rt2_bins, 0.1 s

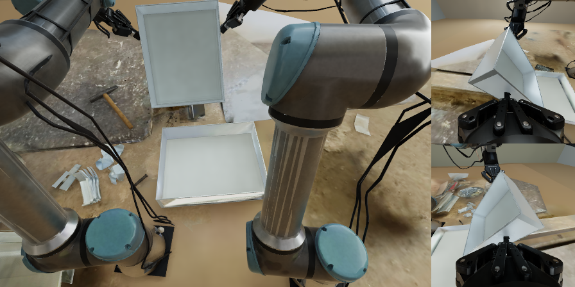R 670 41 362, -2 68 -74, 100 3 0, 0. L 615 335 364, 22 -63 -74, -95 -32 0, 0. Camera -111 -8 766, 58 7 -81, 8 -100 -3

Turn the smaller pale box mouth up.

0 132 129 127 128 126 128 255 132 129 127 128 126 128 254
